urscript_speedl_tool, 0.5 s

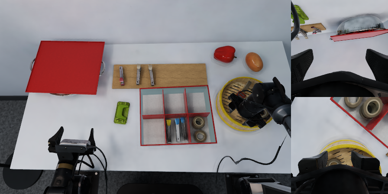R 307 758 230, 0 100 0, -62 0 78, 55. L -282 709 168, -1 37 93, -99 -12 4, 100. Camera 854, -5 92 38, 100 5 0

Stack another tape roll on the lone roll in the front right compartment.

speedl(in_tool([-0.073, -0.014, 0.017, 0.01, 0.00, 0.50]), a=5) # right
rq_move(91) # right
speedl(in_tool([0.000, 0.000, 0.000, 0.00, 0.00, 0.00]), a=5) # left
rq_move(0) # left
